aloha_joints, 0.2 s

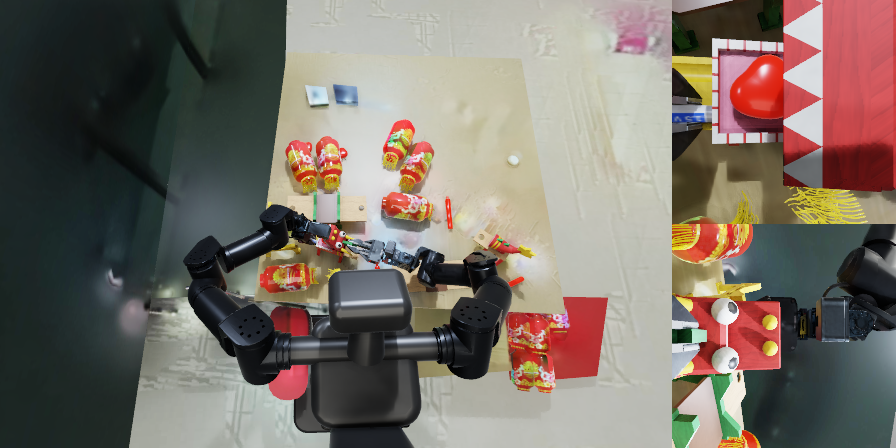R joints -39 -38 107 -72 -48 -49 5, 351 -9 136, 36 93 -8, 93 -36 0, 10. L joints -51 45 -85 -95 -3 24 -59, 394 150 83, -10 -25 -96, -93 36 0, 13. Camera 32 51 1326, 32 0 -95, -3 -100 -1
[-0.882, 0.779, -1.479, -1.650, -0.056, 0.419, -1.035, 0.12, -0.683, -0.662, 1.872, -1.258, -0.831, -0.863, 0.086, 0.10]

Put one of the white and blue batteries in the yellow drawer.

[-0.882, 0.779, -1.479, -1.650, -0.056, 0.417, -1.035, 0.27, -0.683, -0.662, 1.872, -1.258, -0.831, -0.863, 0.086, 0.00]
